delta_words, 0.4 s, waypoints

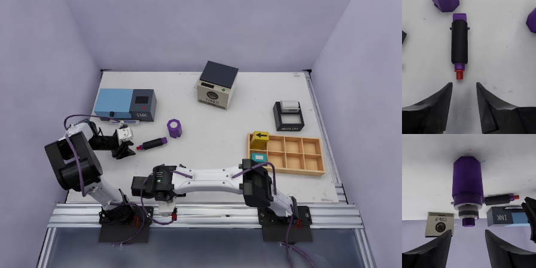R -111 821 294, -2 87 49, -100 -2 0, 58. L -297 906 415, 76 59 26, 31 1 -95, 41. Camera 957, -1 88 47, 100 1 0

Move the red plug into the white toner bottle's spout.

R right 0 tipaway 0 close 1 L right 6 down 3 away 11 tipnear 2 cw 1 tipleft 6
